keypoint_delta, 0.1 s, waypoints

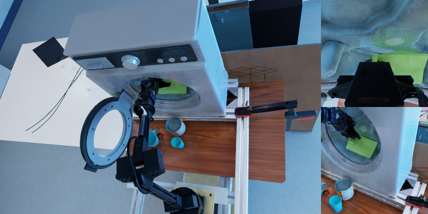R -308 720 453, -10 73 68, 97 22 -9, 9. Camera 918, -35 84 41, 92 38 0

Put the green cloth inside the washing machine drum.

R492513505505504498489500501
